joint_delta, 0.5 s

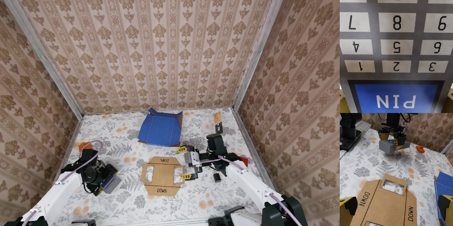R joints 14 69 41 -20 -65 -65, 226 -98 209, 6 94 -32, 95 5 32, 94. L joints -3 70 41 -50 12 -49, 219 261 83, 18 -21 -96, 69 -67 28, 82. Camera -89 -35 896, 67 -4 -74, -7 -100 -1

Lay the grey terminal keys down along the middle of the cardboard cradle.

R528607644403408315500 L427400447623554647459
